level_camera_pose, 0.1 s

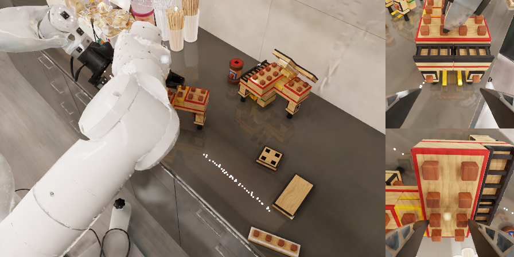R -86 656 680, 11 90 41, -96 -1 28, 45. L -204 670 706, 68 71 -20, -28 -1 -96, 74. Camera 807, 0 78 63, 100 0 0
R478664420511590541404499528045 L449668427568571480472499404074

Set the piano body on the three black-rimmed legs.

R479665420511590542404499528000 L449668427568571480472499404075
